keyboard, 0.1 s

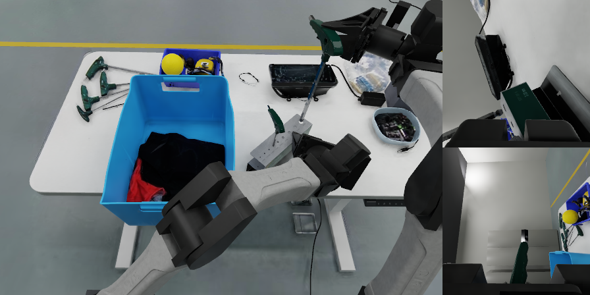R 227 342 546, -81 -1 58, -3 100 -2, 22. L 205 579 453, 11 45 88, -26 87 -41, 0. Camera 685, 2 82 58, 100 -2 0

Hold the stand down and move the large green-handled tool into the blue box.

R> x22
